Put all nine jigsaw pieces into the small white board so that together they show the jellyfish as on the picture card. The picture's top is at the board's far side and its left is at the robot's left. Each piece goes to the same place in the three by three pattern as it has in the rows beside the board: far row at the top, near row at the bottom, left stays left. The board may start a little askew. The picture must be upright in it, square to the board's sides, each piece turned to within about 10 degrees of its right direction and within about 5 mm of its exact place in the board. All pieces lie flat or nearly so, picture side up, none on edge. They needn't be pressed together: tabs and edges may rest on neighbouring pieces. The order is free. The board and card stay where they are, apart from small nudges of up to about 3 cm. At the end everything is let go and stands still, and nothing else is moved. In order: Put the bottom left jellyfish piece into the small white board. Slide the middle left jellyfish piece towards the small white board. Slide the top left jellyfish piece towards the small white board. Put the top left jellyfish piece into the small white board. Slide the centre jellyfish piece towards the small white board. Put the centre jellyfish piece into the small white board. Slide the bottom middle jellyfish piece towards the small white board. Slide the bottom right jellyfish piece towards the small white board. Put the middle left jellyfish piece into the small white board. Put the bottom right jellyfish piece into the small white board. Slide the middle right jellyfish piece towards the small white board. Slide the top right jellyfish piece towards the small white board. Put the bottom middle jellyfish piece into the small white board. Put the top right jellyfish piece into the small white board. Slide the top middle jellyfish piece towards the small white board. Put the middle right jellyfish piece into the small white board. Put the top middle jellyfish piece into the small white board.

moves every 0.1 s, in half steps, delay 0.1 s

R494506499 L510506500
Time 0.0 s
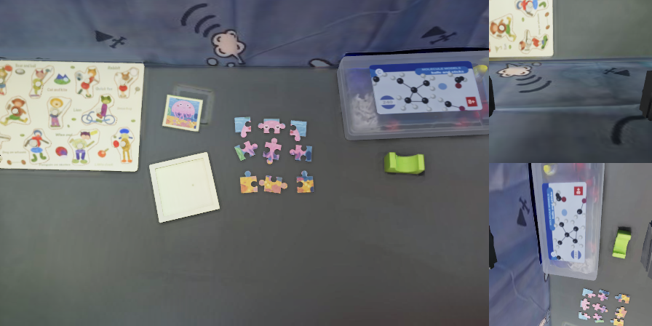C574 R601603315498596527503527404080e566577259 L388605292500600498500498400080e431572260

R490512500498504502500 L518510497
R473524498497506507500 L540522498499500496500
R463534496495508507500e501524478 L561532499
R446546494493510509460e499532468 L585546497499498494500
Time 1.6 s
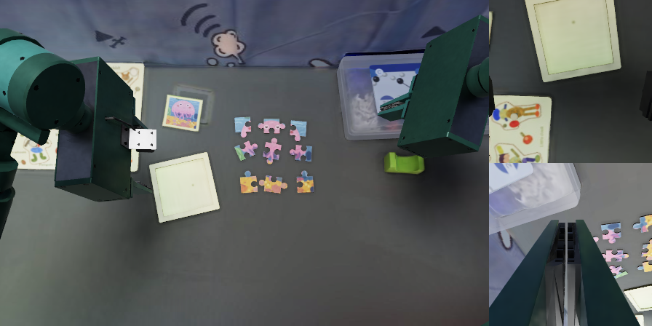C574 R549645311472594519463508407003e555590231 L469648293520598501506500400080e431596232

R434564494498514514500 L606564502501498496500e495494521
R434562492498516514500 L600562503501500496500
R432560492498516514500e513520468 L598560505501500496500
R446552494500512510500e518520475 L583550503501500496500e506476540
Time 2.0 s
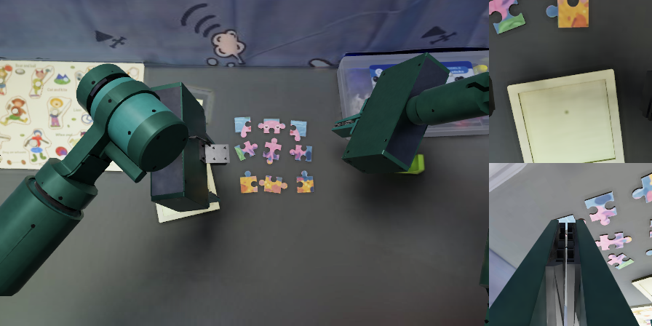C574 R534658310463590522452502412002e556593225 L492662292525597501508499400080e433593235

R461542494501510508500 L565540504501500496500
R475528498501508506500 L537528506
R484518500e526516496 L521516507
R494508501e529516502 L505508505e491492522
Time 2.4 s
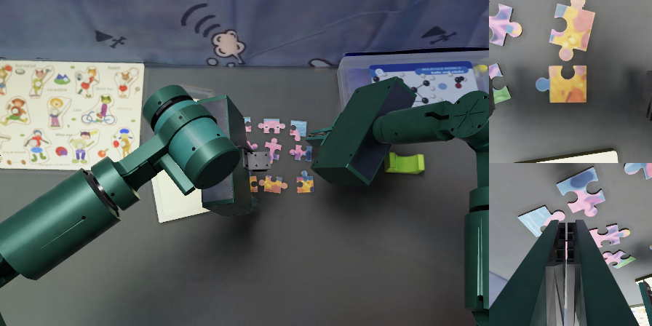C574 R527664309460588524448500415002e558596221 L504668292528596502508499400080e435589240

R506504501 L495504505e488500512
R504502501 L491504505
L492502503
L490502504
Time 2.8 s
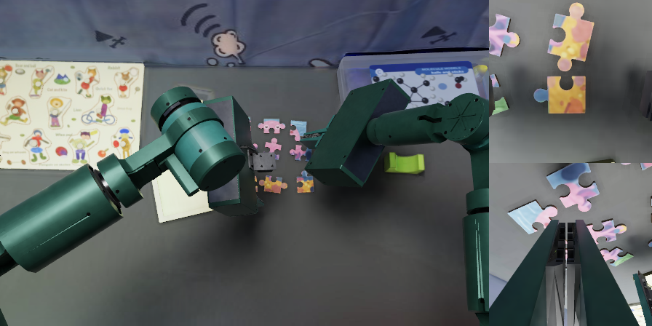C574 R527664309460589524448500415002e560597221 L504667292528596502508499400080e434589242

L490502504
L494502503
hold
hold
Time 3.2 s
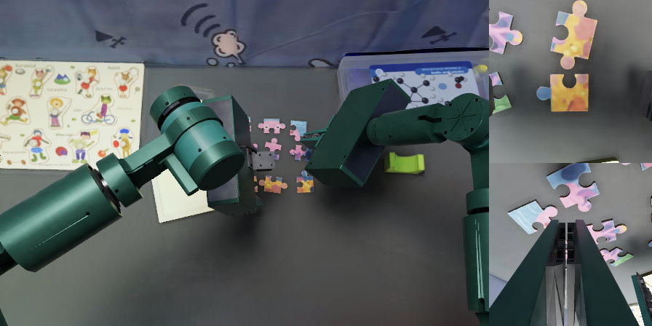C574 R527664309460589524448500415002e560597221 L504668293528596502508500400080e434589242

hold
L498504500500500500472
L498510500500500500472
L496520503500500500481
L495526505500498500492e478496526
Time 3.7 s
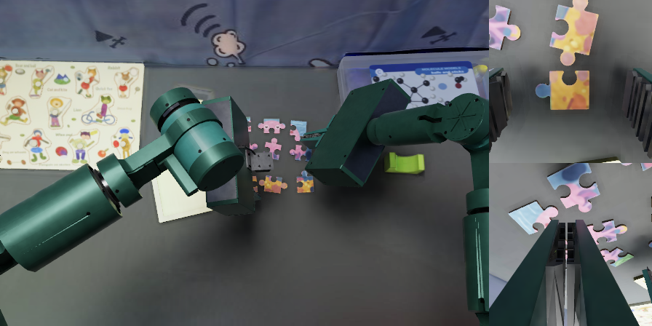C574 R527664309461589524448500415002e560597221 L503670293527596502508500400057e433589244

L495528505e476494530
L493530505
L499522504
L500516502
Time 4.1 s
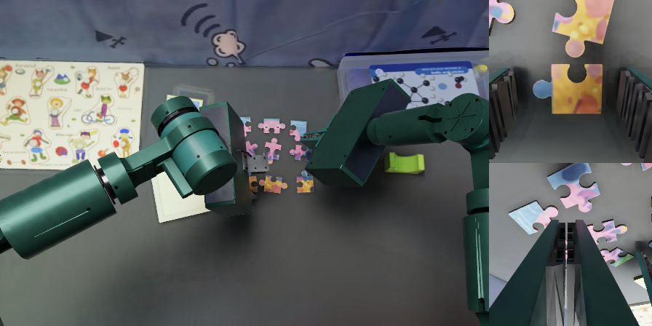C574 R527664309461589524448500415002e560597221 L502676294527596502509500400054e431588247

L502508500e491492518
L500504500e485494521
hold
hold
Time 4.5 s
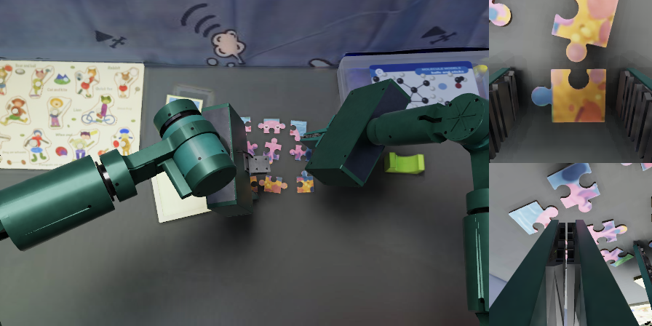C574 R527664309461589524448500415002e560597221 L503676294527596502509500400054e430587249

hold
hold
L500502500500500500481
L500502500500500500481
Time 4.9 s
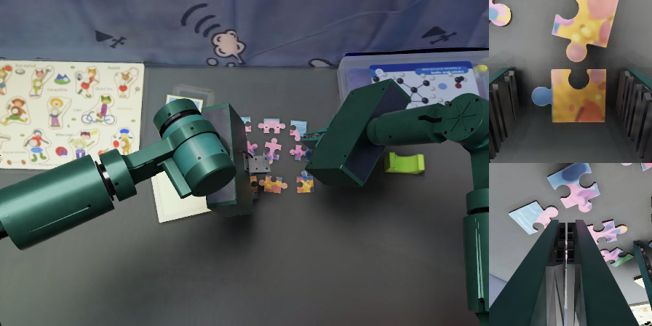C574 R527664309461589524448500415002e561598221 L503676295527596503509501400046e429586250

Re533518503 L500498500500500500489
Re543522505 L500496498e488494516
L495478497e476500518
L490462500
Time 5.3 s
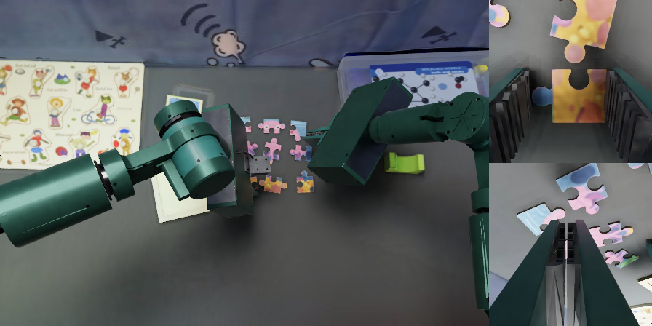C574 R528664309461589525448501415002e566600222 L503675293527596502509500400039e426588251

R482500501e536514509 L465474493500496500506
R470500501e541514514 L439488483502494500500
R438502504 L401500473504490501500
R404500507 L377504465504486501500
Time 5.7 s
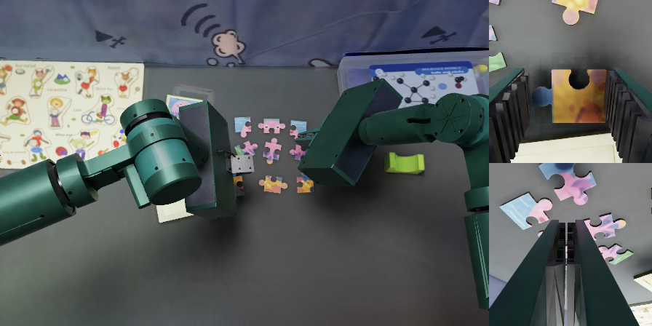C574 R521666310462589524447500415002e566599224 L491670291528596505514502401039e412595248

R390504507498500502500 L375508465502488502500
R394512506e486474543 L388506469504490501500
R426524505e510488541 L424506478504492499500
R460534504 L451510485500494500500e466518465
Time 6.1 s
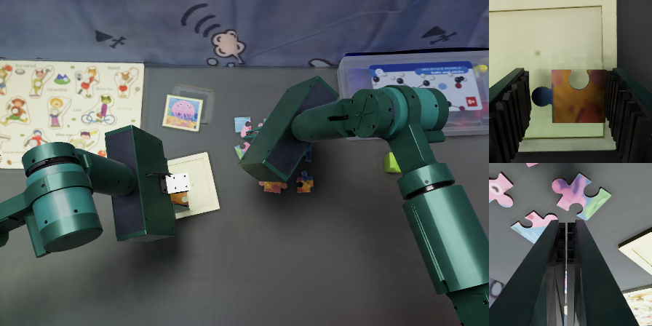C574 R498666311459588524448499414002e560593230 L468671284526596509521504402039e393603239

R488532502 L479510493e492510477
R500522500 L496510499
R506514499e530512513 L500504500
R508506499e530512511
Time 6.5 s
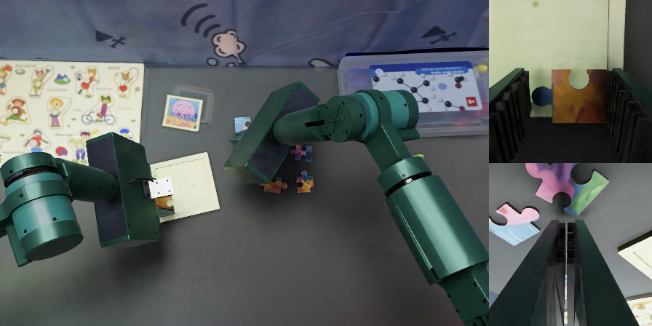C574 R496671311460588524448499415002e561592233 L466673284526596510523504403039e390605236

R512508498
R508508499
R508506499
R508506499
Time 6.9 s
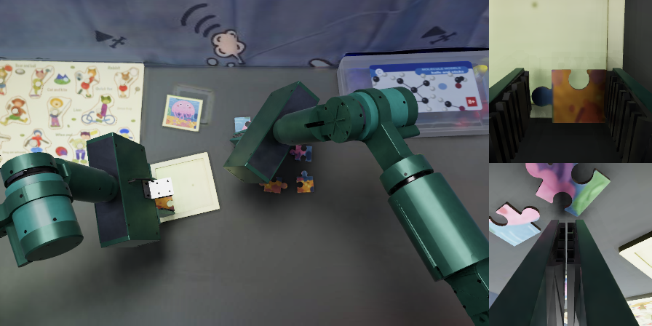C574 R497671311460589523448499415002e563593235 L466673284527596510523504403039e390605236

R504504499
R504504499
R502502498
hold
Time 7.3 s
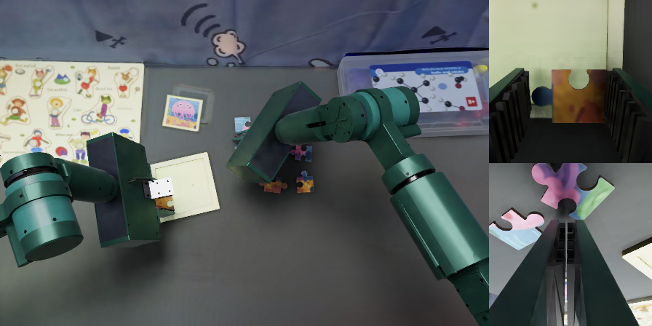C574 R497672311460589524448499415002e564593235 L466673284527596510523504403039e390605235

hold
R502504498500494498500 L504500497
R501508496497488494500 L506500497
R503516495497486494500 L508502497
R504520497497486494500e518488538 L510504498498500500500
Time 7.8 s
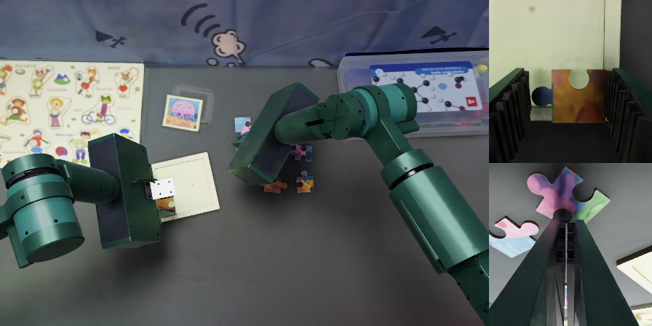C574 R497673310461590519454499411002e565592238 L467673284527596510523504403039e391605236

R502518498497492496500e519492531 L509506503496500501500
R502512502 L507506505496500501500
R502506500 L505502503
R502504500
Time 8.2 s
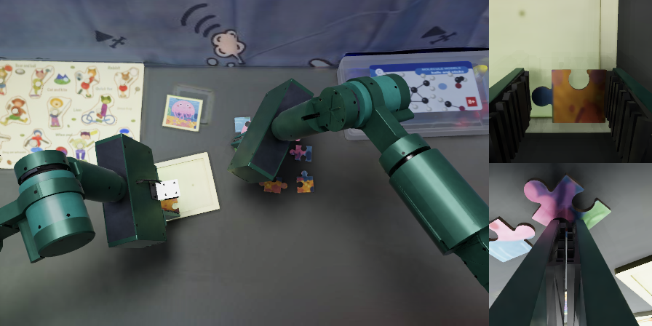C574 R497675311461590517457499410002e567590242 L468674283526596508522502403039e392605236

R502504498
R504504497
R504504497
R502504498
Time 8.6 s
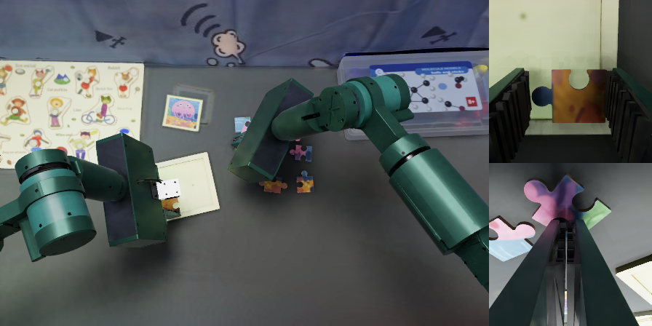C574 R497675311461590517457499410002e567590243 L468674284526596508522502403039e393605237

R502504498
R504504497
R505506493 L496504501
R502508488 L494506503
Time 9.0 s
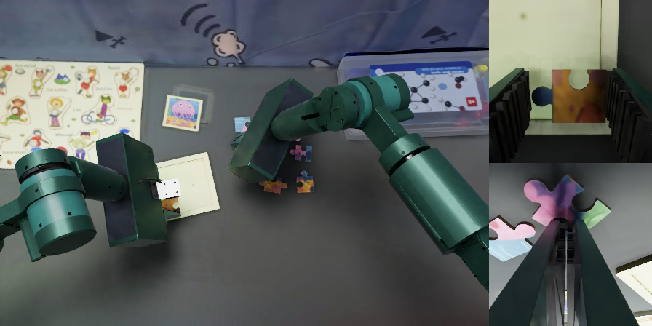C574 R497675311461590518456499410002e567591241 L468674284526596508522502403039e392605237

R502510475 L494506503498498498500
R503512467 L494506503
R504510461e521524477 L498504502498500500514
R504508459498502498500e525524478 L500502502498500500505
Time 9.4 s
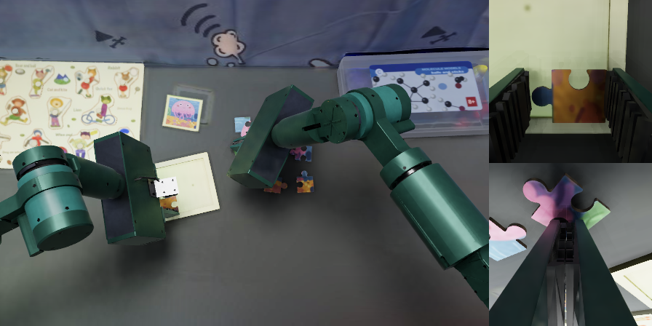C574 R496675307460590520456500410002e568594238 L467675284527596506523500403045e392604237

R506508459
R505510457
R505510457 L500492500
R504508459 L500482500
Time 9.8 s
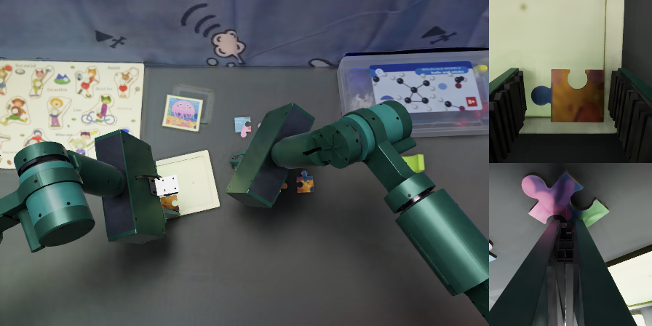C574 R496675301460590520455501411002e572598233 L467675285527596506523500403045e392604238

R503508457e521516480 L500478500
R503508457e522516482 L500480500
R506510459 L500488500
R506508459
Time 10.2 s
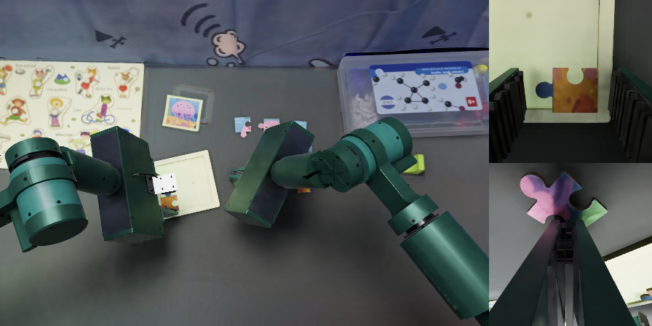C574 R496675294460590520455500411002e574601228 L467671285527596506523500403045e392604238

R506508459
R505508457
R505508457
R505510457
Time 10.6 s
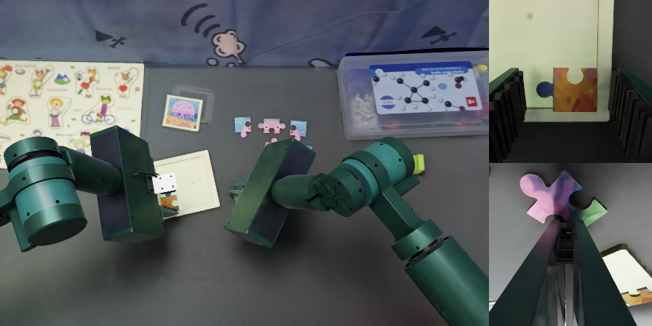C574 R496675287460590520455500411002e576603222 L467671284527596506523500403045e392604238

R506508459
R506508459
R506508459
R504508459
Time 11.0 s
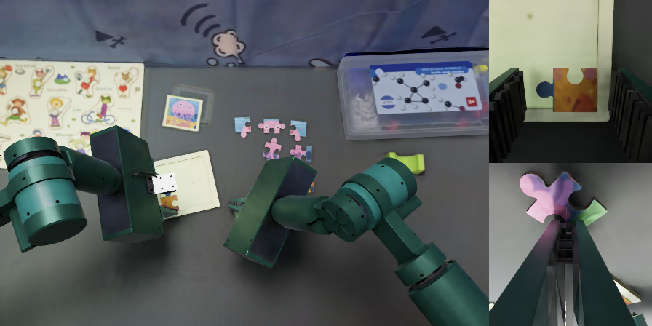C574 R496675280460589520455500411002e576605217 L467671284527596506523500403045e392604238

R505508467498502498500e495504468
R506508475e494502473
R505494481
R504480489
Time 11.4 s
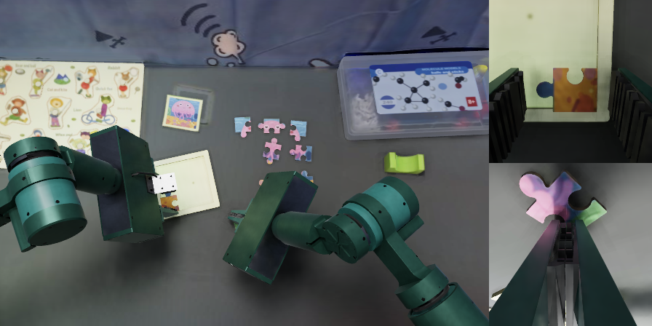C574 R496675275461590520454499411002e576605213 L467671285527596506523500403045e392604238

R504474510
R501468530502504502500
R499478573505510507500
R500494605505514509500
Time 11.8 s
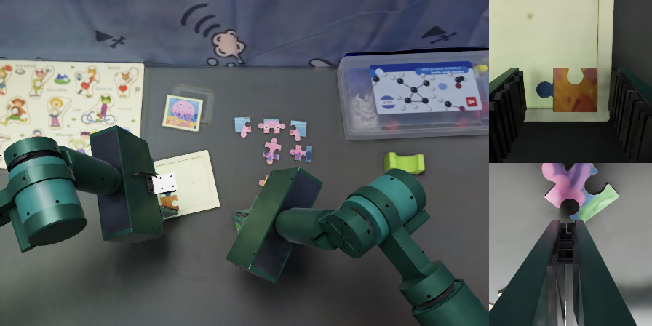C574 R497671281461590520452499412002e575604217 L467671285527596506523500403045e392604238

R501498634508518511500
R499496648508520513500
R500494640508518513500e475464575
R501494623508516511500e479460570
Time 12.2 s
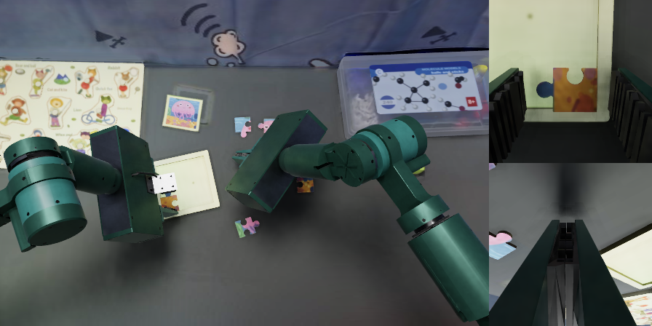C574 R498671311457585531441500419002e573599230 L467671285527596506523500403045e392604238

R503500585505512505500
R498500551503506504500
R498502525
R499502506
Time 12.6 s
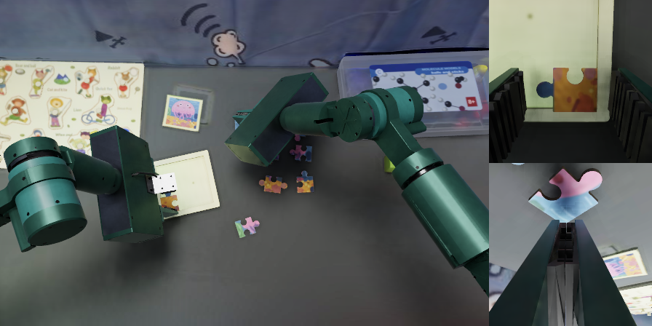C574 R497671323456583535437499423002e570594239 L467671285527596506523500403045e392604238

hold
hold
hold
hold
R498504502 L500500500500500500510
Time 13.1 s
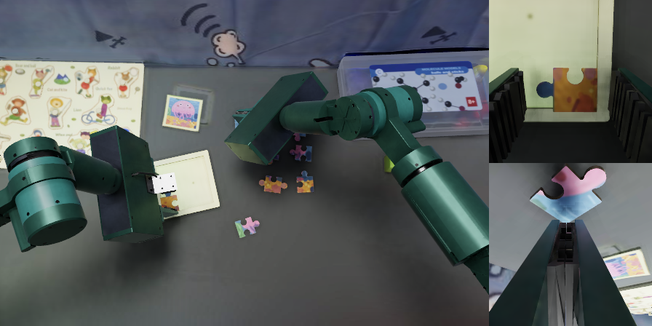C574 R497671323456583535437499423002e570593240 L467671285527596506523500403045e392604238

R498510502 L500500500500500500510
R498518502
R496522503
R498518502
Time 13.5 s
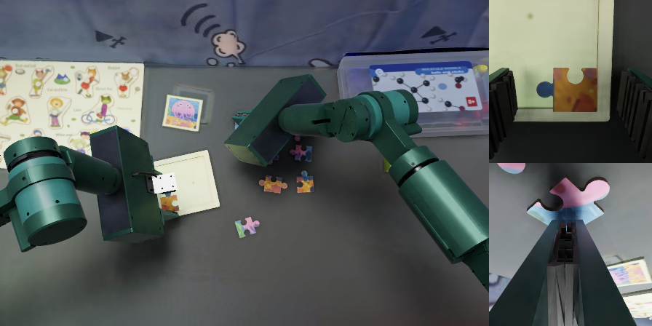C574 R496674323456582535436499423002e569593241 L467671285527596506523500403055e392604238

R500514500
R499510494
R498508488e514506502
R496510476500496498500e517510495
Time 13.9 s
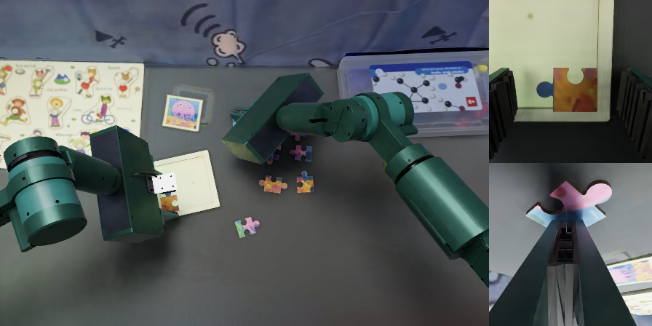C574 R495675325455581537436499423002e570592242 L467671285527596506523500403055e392604238

R495512468500492498500
R494510462498494498500
R494508462498494498500
R494510460498494498500
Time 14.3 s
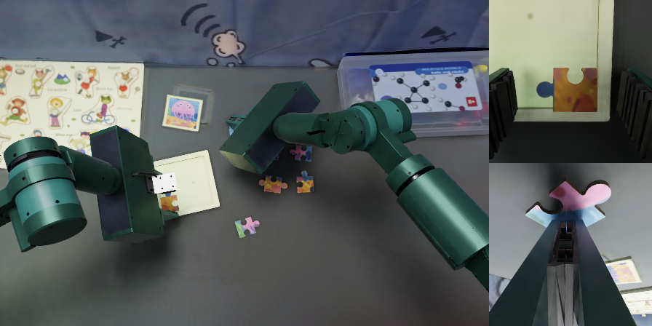C574 R493675320454581536439500421002e572595239 L467671285527596506523500403055e392604238

R494510460498494498500
R496510458498494498500
R496508460498494498500
R496508460498492498500
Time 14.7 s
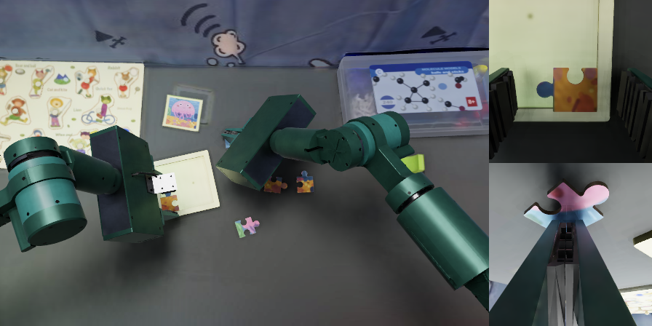C574 R492675313452581535442500419002e573597235 L467671285527596506523500403055e392604238

R494508460498492498500
R494510460498494498500
R496510460498494498500
R497508468
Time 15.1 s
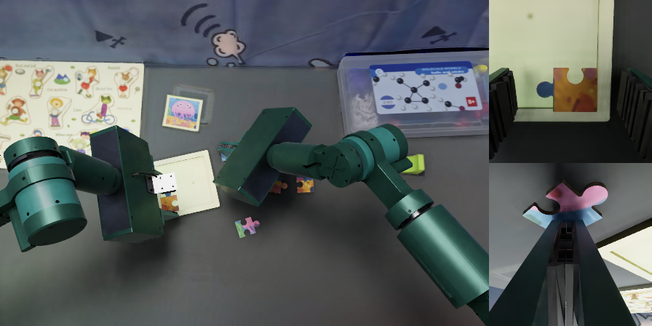C574 R490675307450581533446501416002e574599231 L467671285527596506523500403055e392604238

R498508476
R501494484e512504500
R502480490e512504502
R516474500497494494500 L513500506502502500500
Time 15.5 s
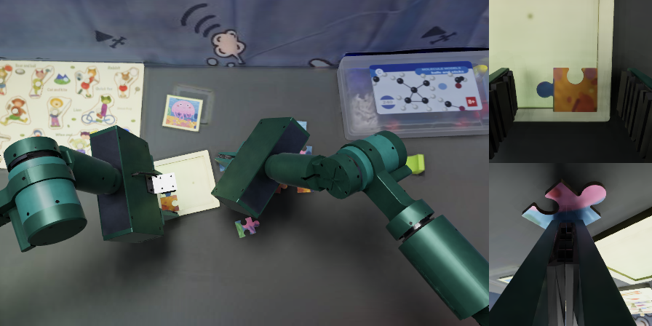C574 R490674302452582530447499415002e575600231 L467671285527596506523500403055e393604239

R524468508495494495500 L526500514
R552480522492490487500 L557500530504504501500
R573496529491484481500 L584498544506506501500
R582498536491482479500 L599494549508506499500
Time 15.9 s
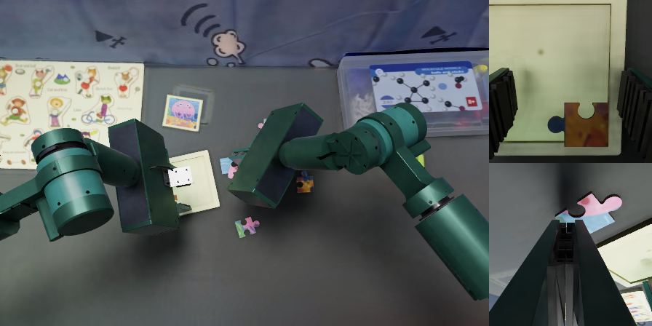C574 R500671305457588522455500411002e579599237 L478672290526596508521502402055e402600243

R582500532488484478500 L597496552508506499500
R559500525493490483500 L571502538502504500500
R537500516496492490500 L546506525498502498500
R517502507 L523510515496502499500
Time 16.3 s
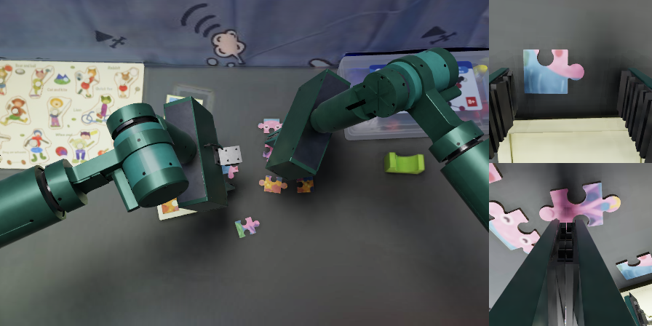C574 R513671310467593513463500407002e582595246 L492673298526596509518504402055e416594249

R504502501e493500495 L509508509
Re491502491 L505506503
Le501492508
Le499494508
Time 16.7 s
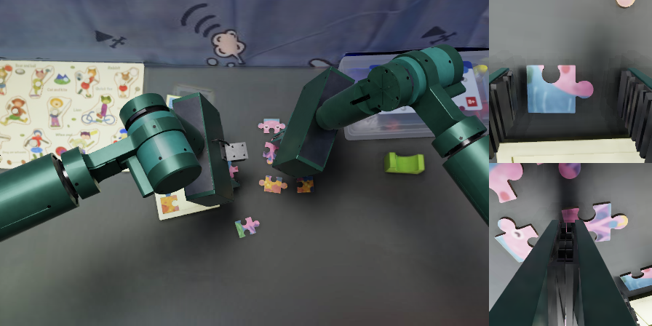C574 R515672311468594512463500407002e582594246 L494674299527596508517503402055e419591251

hold
hold
hold
L500504502496500501500
L499510506
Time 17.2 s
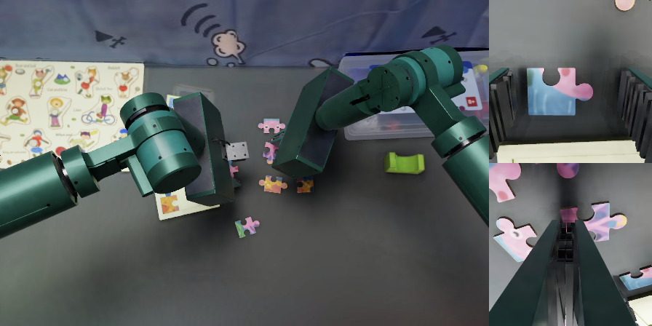C574 R515672311468594512463500407002e582594246 L494675299526596507517502402055e420590252

L501508508496500499500
L501510506494500499500
L503508504498500500494
L502506502500500500494e496490515
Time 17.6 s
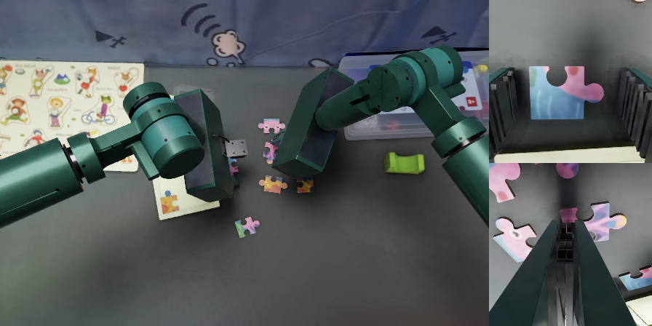C574 R515672310468594512463500407002e582594246 L494676301527596504517499402053e421587254

L500506500500500500482e492490515
L498504500500500500484
R498498500 L500498500500500500492
L500496498
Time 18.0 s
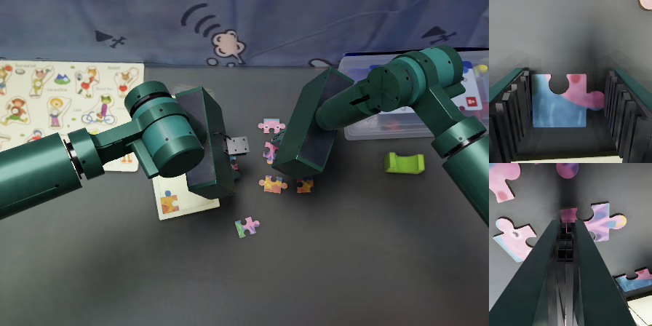C574 R515672310468594512463499407002e581594246 L494676301527596505517500402040e420586256

R492498501 L495480497
R482498499 L494462499
R478498499 L471472496500498500506e455512507
R478500499 L450488492e437524500
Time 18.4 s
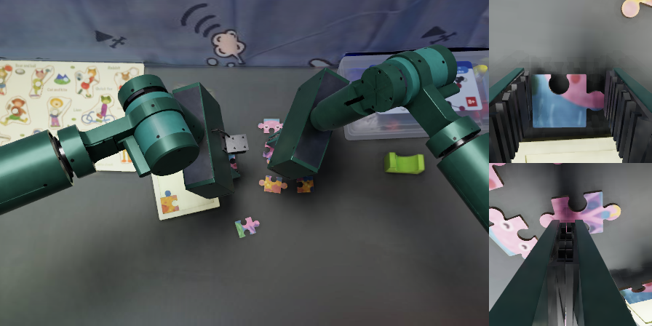C574 R512672310467594512464499407002e580593247 L493670301528596505518500402040e414589255

R486502500 L419500484502496502500
R494502501 L400502481504494501500
L398506480502494502500
L408504482502494502500
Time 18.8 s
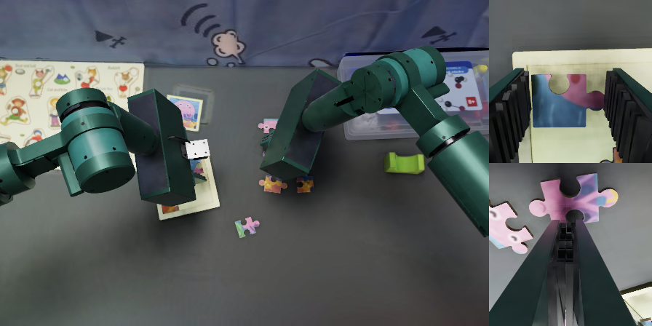C574 R510672310467594512463499407002e578592247 L474670297527596507521502402040e398595252

L437510488e450524467
L460518492e475518471
L485518494
L496516499
